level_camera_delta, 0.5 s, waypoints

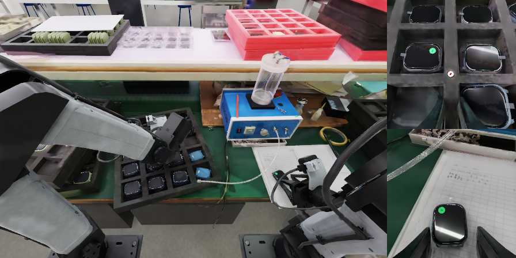R 302 487 246, -29 59 76, 94 1 35, 47. L -109 475 373, -21 70 69, 96 0 29, 15. Camera 516, 1 72 69, 100 -1 0

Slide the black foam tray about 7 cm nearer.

R498422491500500501499 L501496451499508501493
